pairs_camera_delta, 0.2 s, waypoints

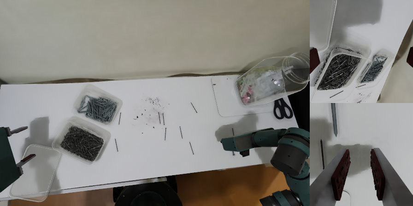R 296 150 658, -16 25 95, -96 17 -21, 20. L -404 127 521, 5 -20 98, -12 -97 -19, 86. Camera 697, 10 -28 -96

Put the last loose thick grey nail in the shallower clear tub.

R: position x=+33 y=+14 z=-6 rotation rx=-1.4 ry=+3.2 rz=+1.6 grip=+1 | L: position x=+0 y=+0 z=+0
